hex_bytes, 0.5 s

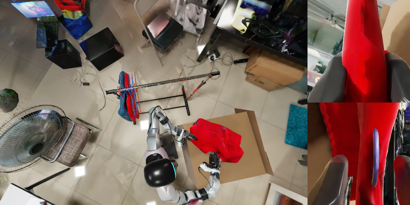R 405 1051 -165, 18 37 91, 24 -91 33, 32. L 284 1060 -70, 90 -1 -43, -17 91 -38, 22. Camera 1222, 0 98 18, 100 0 0

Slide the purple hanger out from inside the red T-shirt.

8267FD72F8008008009218098038018068007E7FFF
